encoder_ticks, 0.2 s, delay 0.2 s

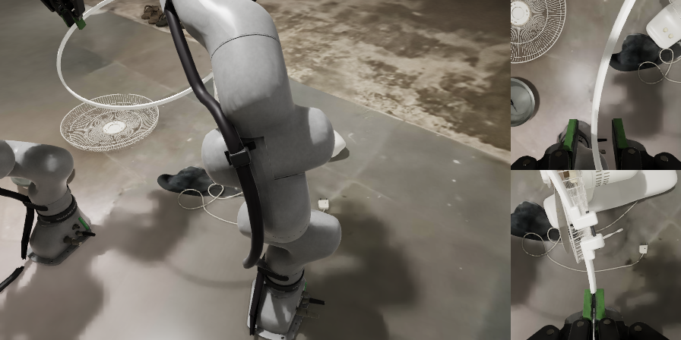R joints 0 -29 25 -82 5 72 9, 295 -166 695, 31 -1 -95, 32 -94 11, 5. L joints 9 -48 -14 -99 -10 70 -2, 239 282 672, 29 0 -96, -6 -100 -2, 34. Camera -518 -479 1008, 70 22 -68, 31 -95 0
2051,1716,2338,1111,2103,2869,2149,5,2145,1506,1889,924,1934,2842,2026,34

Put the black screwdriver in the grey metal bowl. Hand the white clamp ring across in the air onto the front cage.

2051,1715,2338,1109,2103,2869,2149,0,2142,1487,1893,894,1935,2867,2032,0
